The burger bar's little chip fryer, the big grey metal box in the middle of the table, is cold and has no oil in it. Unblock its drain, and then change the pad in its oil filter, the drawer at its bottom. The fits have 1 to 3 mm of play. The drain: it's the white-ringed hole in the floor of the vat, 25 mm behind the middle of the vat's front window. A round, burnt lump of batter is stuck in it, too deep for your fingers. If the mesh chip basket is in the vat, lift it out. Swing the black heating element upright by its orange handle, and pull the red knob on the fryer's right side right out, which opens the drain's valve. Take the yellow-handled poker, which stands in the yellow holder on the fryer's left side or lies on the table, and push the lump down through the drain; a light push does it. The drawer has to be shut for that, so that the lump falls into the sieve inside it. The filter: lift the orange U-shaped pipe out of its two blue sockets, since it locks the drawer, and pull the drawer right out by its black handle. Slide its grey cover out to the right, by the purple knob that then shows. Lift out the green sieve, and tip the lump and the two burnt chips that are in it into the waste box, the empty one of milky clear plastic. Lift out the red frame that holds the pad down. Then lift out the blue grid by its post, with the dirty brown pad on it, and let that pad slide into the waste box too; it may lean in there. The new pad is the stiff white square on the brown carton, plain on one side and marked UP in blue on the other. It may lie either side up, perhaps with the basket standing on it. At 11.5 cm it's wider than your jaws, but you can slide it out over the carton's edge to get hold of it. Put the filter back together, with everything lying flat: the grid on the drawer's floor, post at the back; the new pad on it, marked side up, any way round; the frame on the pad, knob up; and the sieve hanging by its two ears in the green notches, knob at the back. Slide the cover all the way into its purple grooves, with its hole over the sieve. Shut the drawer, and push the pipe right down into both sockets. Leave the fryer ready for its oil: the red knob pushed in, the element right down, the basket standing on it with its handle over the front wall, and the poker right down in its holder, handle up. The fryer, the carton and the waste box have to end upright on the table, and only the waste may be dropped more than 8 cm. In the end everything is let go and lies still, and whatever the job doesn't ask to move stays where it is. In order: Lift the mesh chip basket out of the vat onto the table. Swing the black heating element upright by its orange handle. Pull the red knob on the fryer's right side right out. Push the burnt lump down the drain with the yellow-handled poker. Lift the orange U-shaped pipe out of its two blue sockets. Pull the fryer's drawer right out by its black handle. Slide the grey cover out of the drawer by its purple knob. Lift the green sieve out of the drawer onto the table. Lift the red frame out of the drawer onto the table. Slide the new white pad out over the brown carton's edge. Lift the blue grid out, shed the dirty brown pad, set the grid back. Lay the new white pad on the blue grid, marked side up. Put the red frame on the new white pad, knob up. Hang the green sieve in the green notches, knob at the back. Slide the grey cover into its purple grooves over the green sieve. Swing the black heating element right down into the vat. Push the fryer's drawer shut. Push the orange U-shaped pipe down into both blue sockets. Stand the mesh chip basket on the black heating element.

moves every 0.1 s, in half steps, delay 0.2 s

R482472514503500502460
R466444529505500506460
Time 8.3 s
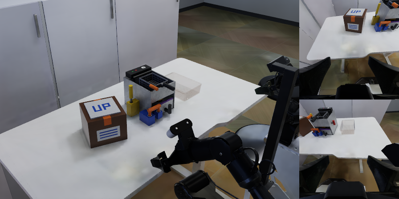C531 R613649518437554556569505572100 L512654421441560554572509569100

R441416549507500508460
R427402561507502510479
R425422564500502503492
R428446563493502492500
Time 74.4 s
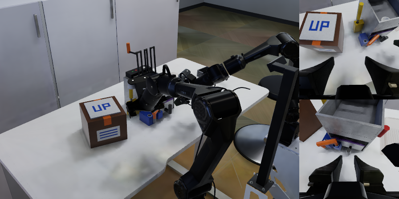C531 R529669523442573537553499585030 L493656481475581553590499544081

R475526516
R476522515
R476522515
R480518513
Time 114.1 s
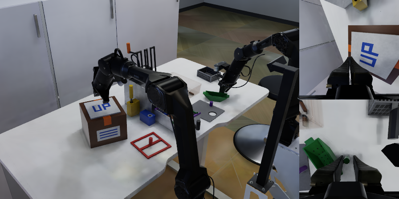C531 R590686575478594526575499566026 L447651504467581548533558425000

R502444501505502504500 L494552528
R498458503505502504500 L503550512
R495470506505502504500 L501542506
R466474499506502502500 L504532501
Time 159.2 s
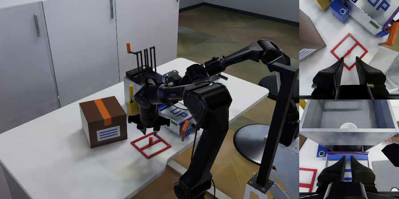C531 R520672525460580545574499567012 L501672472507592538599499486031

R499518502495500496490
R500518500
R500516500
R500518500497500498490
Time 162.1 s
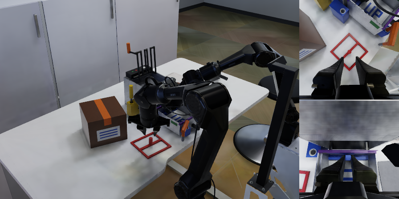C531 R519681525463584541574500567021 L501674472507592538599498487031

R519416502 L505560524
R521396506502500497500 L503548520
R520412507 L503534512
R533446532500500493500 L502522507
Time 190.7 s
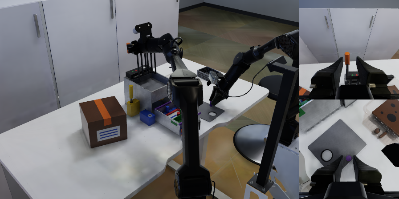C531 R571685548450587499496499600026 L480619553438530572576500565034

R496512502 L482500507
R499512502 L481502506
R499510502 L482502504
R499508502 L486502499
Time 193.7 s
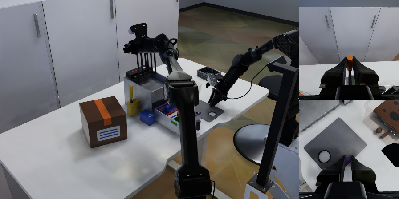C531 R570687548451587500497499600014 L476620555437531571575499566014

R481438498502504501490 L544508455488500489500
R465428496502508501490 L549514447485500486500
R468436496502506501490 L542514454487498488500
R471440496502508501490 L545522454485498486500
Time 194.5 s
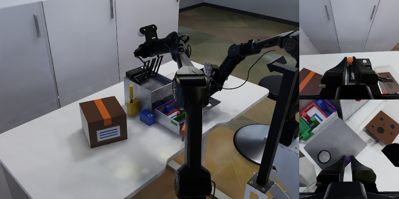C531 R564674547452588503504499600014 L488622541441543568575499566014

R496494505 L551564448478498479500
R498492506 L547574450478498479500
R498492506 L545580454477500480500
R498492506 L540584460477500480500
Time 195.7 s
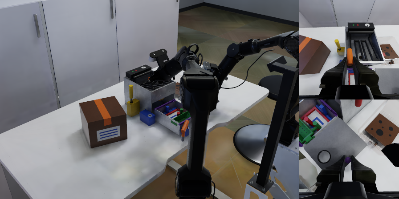C531 R563673547452588504506498600014 L505647523454570554575498566014

L506572495489498492500
L505558496490498493500
L504544498492500494500
L504534498494500495500
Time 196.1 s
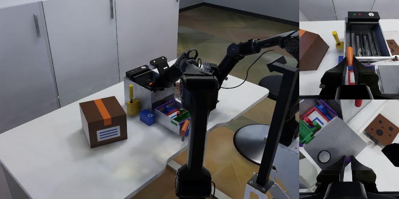C531 R563673547452588505506498600014 L506654522456573552575498566014

L504530498494500495500
L504528498494498495500
L504530498494498495500
L503526500495500496500
L503526500
L503518500
L504510498
L504512498494500498521
L504512498494500498521
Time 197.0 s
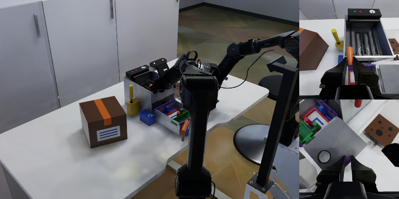C531 R563672547452588505506498600014 L506656522456574551575498566014

L501506498496500499513
L497496498
L497490498
L497488498
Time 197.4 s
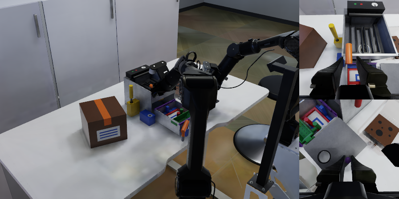C531 R563672547452588505506498600014 L507659522458576549574497567034

L497488498
L504474488
L512464481
L516458479
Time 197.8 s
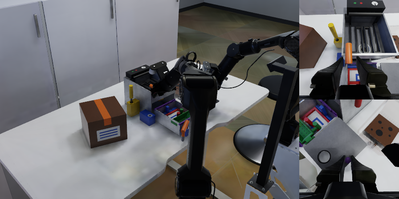C531 R563672547452588505506498600014 L507659522458577549575498566034

L516458482
L515464484
L514468485
L512470487
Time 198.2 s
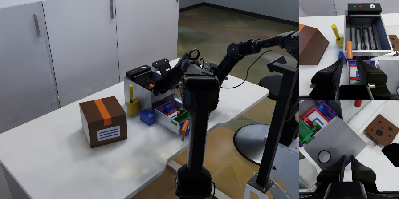C531 R563672547452588505506498600014 L509655519458577548575499566034

L510474490
L509474492
L510474490
L510472490
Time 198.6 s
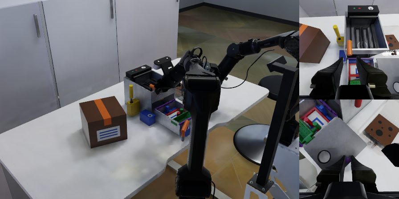C531 R563672547452588505506498600014 L511653517457577548575500566034

L508476493
L504482495
L502486497
L502488497
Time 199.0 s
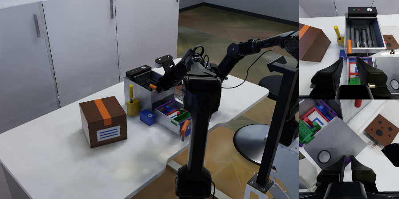C531 R563672547452588505506498600014 L512650516457577548575500566034

L502488497
L502488497
L501490498
L501494498
hold
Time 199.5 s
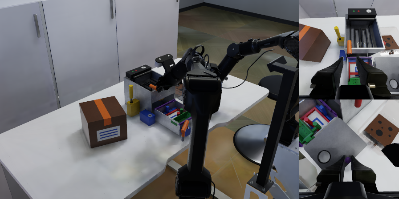C531 R563672547452588505506498600014 L512649516458576549575499566034

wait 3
L483508480494506498500
L465518456488512496500
L464520455487512498500
L457526448490514497500
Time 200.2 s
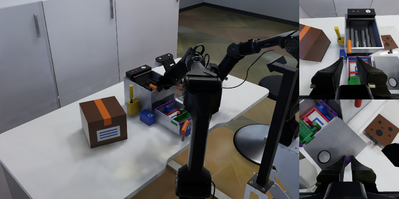C531 R563672547452588505506498600014 L512649514459577549576499565034

L456526442491516496500
L452528434491518496500
L466520455492514497500
L469520452497514498500
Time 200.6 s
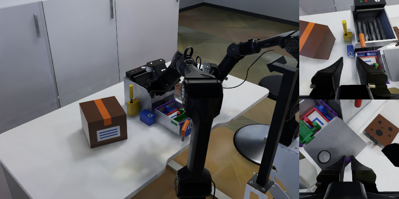C531 R563672547452588505506498600014 L505651504465581546581501559034

L469520444500514497500
L464520438500516497500
L474516455501512498500
L479514464503510500500
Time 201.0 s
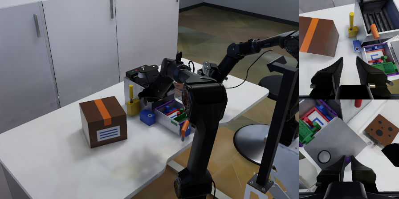C531 R563672547452588505506498600014 L500654495470583547585501552034

L481512468504506501500
L481512468504506501500
L483510472504504501500
L485510476
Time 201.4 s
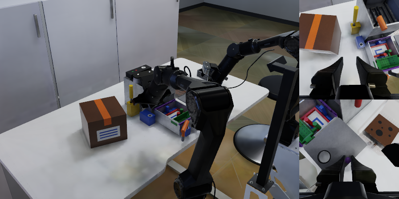C531 R563672547452588505506498600014 L497655488474583549588500547034

L487508480504502501500
L488508483
L488508483
L488508483504502501500
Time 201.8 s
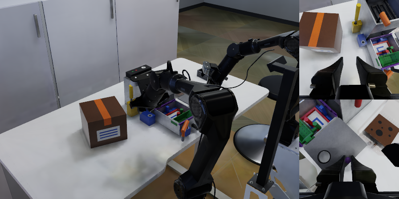C531 R563672547452587505506498600014 L495655484475582551589499545034

L489508484
L492508491
L492506497
L494506498
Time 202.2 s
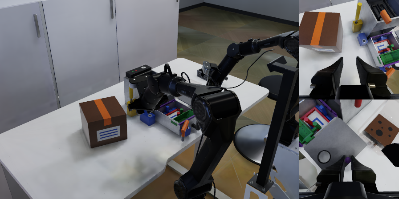C531 R563672547452587505506498600014 L494656482476582553590499543034

L494506498
L494506498
L494506498
L496504499
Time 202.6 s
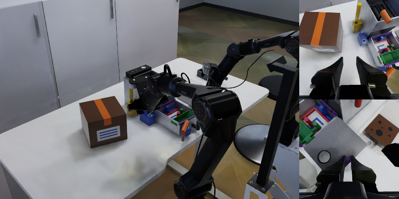C531 R563672547452587505506498600014 L494656481476581553590499543034

hold
hold
hold
R500500500500498500490
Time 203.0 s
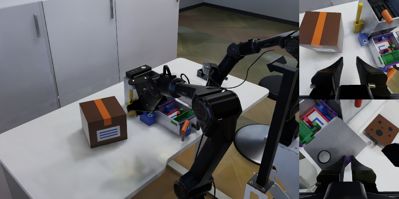C531 R563672547452587505506498600014 L493656481475581553590498544034

R500498500
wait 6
R498500496
R493500492
R490500490
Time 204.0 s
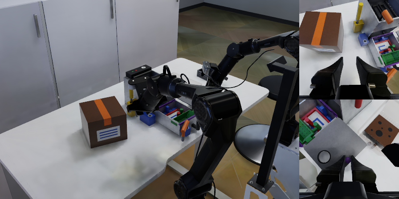C531 R563672547452587505505498600014 L493656481475581553590498544034

R487500488
R484500488
R486500492
R485504494
R485508494
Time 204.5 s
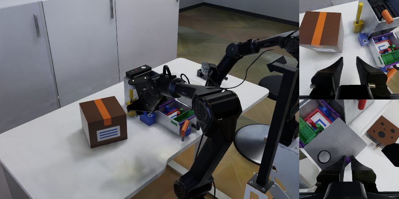C531 R561672545452588503504498600014 L493656481475581553590498544034

R486510495
R488512493
R489512492
R489514492
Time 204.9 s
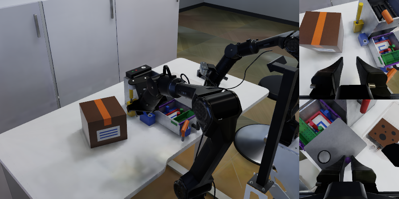C531 R559672544451587504504498600014 L493656481475581553590498544034

R489514492
R487512490
R487510490
R486508492
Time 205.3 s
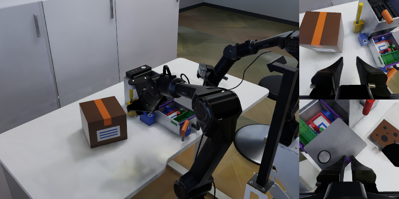C531 R557672542451587504504498600014 L493656481475581553590498544034

R484508491
R486508492
R484506491
R483506490
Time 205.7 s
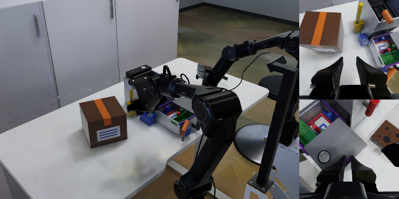C531 R556673540452587504504497600014 L493656481475581553590498544034

R483506490500500500490
R483504490
R483504490
R483504490
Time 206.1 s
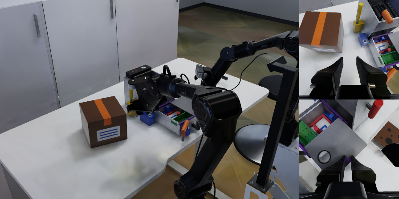C531 R554673539452587504504498600014 L493656481475581553590498544034

R484504488
R484506488
R484506488499500502490
R482506487
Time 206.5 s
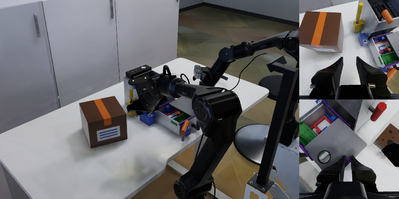C531 R552673537452587504504497600013 L493656481475581553590498544034

R482506487
R482504487
R482504487
R482504487
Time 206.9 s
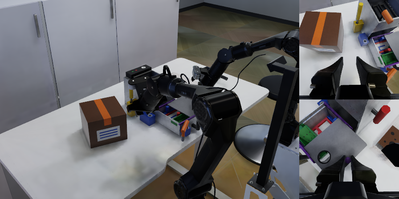C531 R550673536451587504504498600013 L493656481475581553590498544034

R482504487
R482504487
R481504486
R482504487
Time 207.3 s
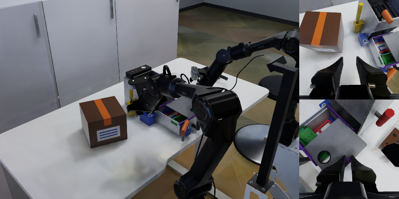C531 R548673534451587504504498600013 L493656481475581553590498544034

R484504485
R481504486
R482504487
R481504486
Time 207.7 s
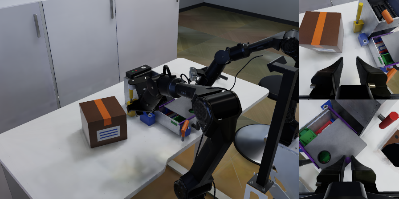C531 R546673532451587504504498600013 L493656481475581553590498544034

R481504486
R482504487
R482504487
R481504486
